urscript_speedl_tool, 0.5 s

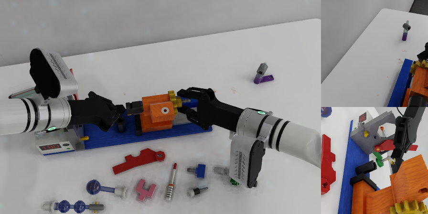R 52 677 359, -78 36 51, -7 -86 51, 33. L -86 677 339, 66 65 37, 53 -6 -85, 0. Camera 785, 0 89 46, 100 0 0

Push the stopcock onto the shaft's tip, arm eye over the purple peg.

speedl(in_tool([0.000, 0.000, 0.000, 0.00, 0.00, 0.00]), a=5) # right
rq_move(117) # right
speedl(in_tool([0.000, 0.000, 0.001, 0.00, 0.00, 0.00]), a=5) # left
rq_move(255) # left
